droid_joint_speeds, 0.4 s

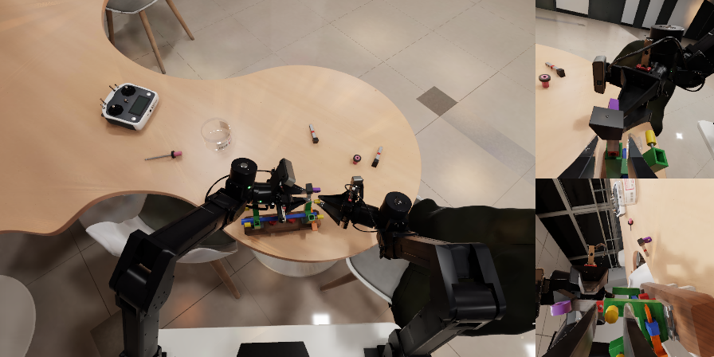R joints 0 103 38 52 -64 88, 379 -148 122, 41 90 -11, -23 -1 -97, 22. L joints -33 118 79 16 54 7, 385 -98 149, 3 -97 -24, -97 -8 23, 25. Camera 48 6 877, 48 -1 -88, -3 -100 -1

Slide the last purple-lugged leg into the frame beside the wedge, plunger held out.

[-0.09, -0.09, -0.02, -0.17, -0.06, -0.17, 0.73, 0.06, -0.06, -0.05, -0.05, 0.06, 0.04, 0.68]
